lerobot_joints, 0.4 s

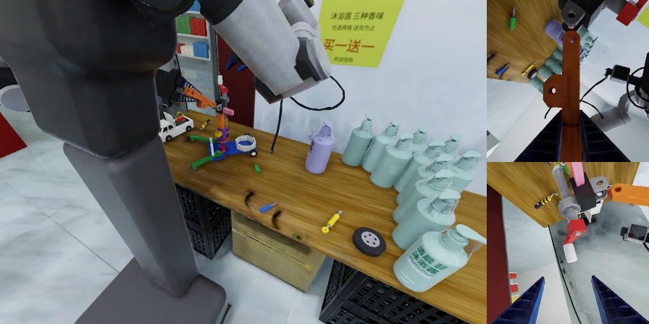R joints -41 -32 8 -87 -82 83 52, 438 -48 347, 9 75 -66, -91 33 24, 59. L joints 9 24 -12 -119 86 57 38, 268 -6 298, 31 -90 -29, 63 -3 78, 22. Camera -279 -440 585, 69 33 -64, 44 -90 1
{"right_j1.pos": -41.2, "right_j2.pos": -32.0, "right_j3.pos": 8.3, "right_j4.pos": -87.0, "right_j5.pos": -82.1, "right_j6.pos": 82.7, "right_j7.pos": 51.7, "right_grip.pos": 57, "left_j1.pos": 9.0, "left_j2.pos": 23.7, "left_j3.pos": -12.4, "left_j4.pos": -118.7, "left_j5.pos": 86.4, "left_j6.pos": 57.0, "left_j7.pos": 37.5, "left_grip.pos": 21}

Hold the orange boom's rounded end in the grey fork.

{"right_j1.pos": -41.2, "right_j2.pos": -32.0, "right_j3.pos": 8.3, "right_j4.pos": -87.0, "right_j5.pos": -82.1, "right_j6.pos": 82.7, "right_j7.pos": 51.7, "right_grip.pos": 58, "left_j1.pos": 7.5, "left_j2.pos": 23.2, "left_j3.pos": -12.6, "left_j4.pos": -116.3, "left_j5.pos": 86.7, "left_j6.pos": 57.0, "left_j7.pos": 38.4, "left_grip.pos": 0}
